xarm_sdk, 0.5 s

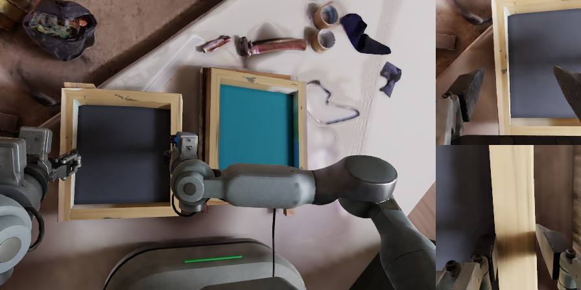R 331 85 76, 25 -1 -97, 1 -100 1, 37. L 324 363 296, 37 -1 -93, -4 -100 0, 69. Camera 294 198 940, 7 -28 -96, 0 -96 28
right.set_servo_cartesian([331.4, 84.9, 75.8, 179.6, -14.6, 0.4])
right.set_gripper_position(311)
left.set_servo_cartesian([323.6, 362.8, 295.7, -179.9, -21.6, -2.2])
left.set_gripper_position(579)

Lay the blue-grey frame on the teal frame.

right.set_servo_cartesian([334.2, 94.3, 184.8, 184.0, -14.8, -0.7])
right.set_gripper_position(0)
left.set_servo_cartesian([323.5, 362.8, 295.7, -179.8, -21.5, -2.2])
left.set_gripper_position(586)
